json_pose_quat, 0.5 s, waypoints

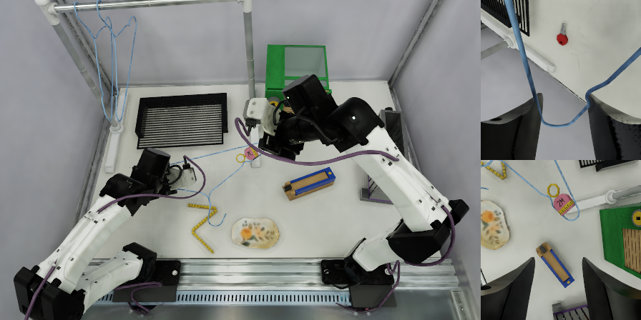R 245 -71 336, 35 57 -74, 94 -24 25, 51. L 236 295 169, 60 12 -79, -76 -22 -61, 51. Camera -174 -13 980, 50 4 -87, 0 -100 -4
{"right": {"position": [0.245, -0.071, 0.336], "rotation": [0.112, -0.710, -0.606, -0.341], "gripper": 0.051}, "left": {"position": [0.236, 0.295, 0.169], "rotation": [0.243, -0.751, 0.575, -0.215], "gripper": 0.051}}

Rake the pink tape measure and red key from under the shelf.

{"right": {"gripper": 0.050}, "left": {"position": [0.288, 0.236, 0.204], "rotation": [0.301, -0.668, 0.574, -0.367], "gripper": 0.011}}
